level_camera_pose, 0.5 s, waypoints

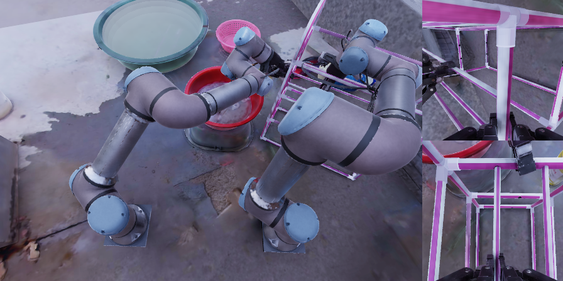R 478 747 643, -13 99 0, 49 6 87, 8. L 371 758 748, 79 61 -7, -57 76 31, 16. Camera 1128, 2 88 48, 100 -2 0
R619687411487599500549506587008 L593689437579561493443576531016

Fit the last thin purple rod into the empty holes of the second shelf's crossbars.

R620687410487599500549506587000 L593689437579561493443576531000
